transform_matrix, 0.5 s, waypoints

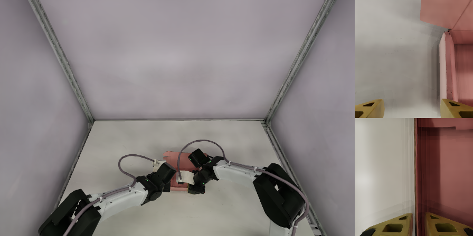R 281 -26 29, 0 40 -91, 100 -7 -3, 8. L 307 110 69, 60 -3 -80, -6 -100 0, 44. Camera -73 42 861, 70 -2 -71, -1 -100 1
right matrix: 0.078 0.997 0.003 0.281 0.912 -0.072 0.405 -0.026 0.404 -0.028 -0.914 0.029; gripper: 0.008
left matrix: 0.800 -0.056 0.598 0.307 -0.046 -0.998 -0.032 0.110 0.599 -0.002 -0.801 0.069; gripper: 0.044

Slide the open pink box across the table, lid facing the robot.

right matrix: 0.077 0.997 0.001 0.280 0.911 -0.071 0.405 -0.026 0.404 -0.030 -0.914 0.029; gripper: 0.024
left matrix: 0.799 -0.056 0.598 0.307 -0.046 -0.998 -0.032 0.110 0.599 -0.002 -0.801 0.069
